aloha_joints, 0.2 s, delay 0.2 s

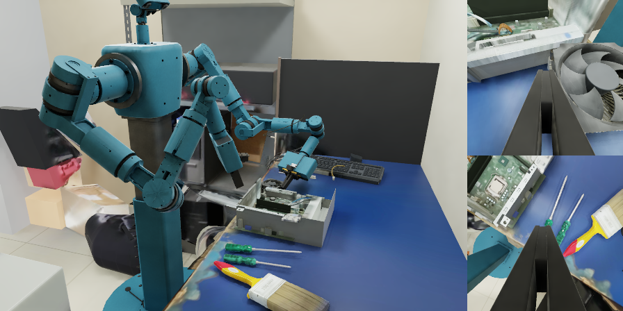R joints 151 -86 55 103 -137 126 25, 432 -223 229, 30 15 -94, 54 -84 3, 0. L joints -125 -92 97 -59 -56 105 94, 483 204 39, -31 -75 -58, -93 36 5, 0. Camera 753 -1146 671, -32 88 -34, 94 34 0
[-2.175, -1.606, 1.689, -1.026, -0.984, 1.833, 1.633, 0.00, 2.630, -1.509, 0.956, 1.796, -2.395, 2.193, 0.432, 0.00]

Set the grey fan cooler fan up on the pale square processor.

[-2.165, -1.603, 1.686, -1.043, -0.984, 1.842, 1.622, 0.00, 2.630, -1.509, 0.956, 1.796, -2.395, 2.193, 0.432, 0.00]
